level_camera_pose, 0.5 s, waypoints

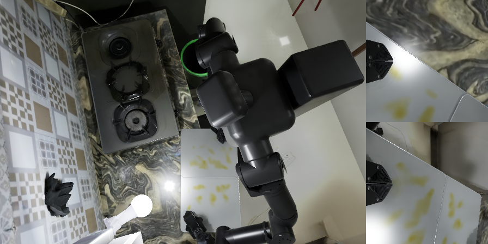R 222 1349 199, 22 68 -70, -96 0 -30, 0. L 29 1372 -198, -28 89 37, 83 3 55, 0. Camera 1394, 0 97 22, 100 0 0
R556837300522568430404500470000 L507843200472589537583503555000

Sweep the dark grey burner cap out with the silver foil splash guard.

L509845208473588540584501555000
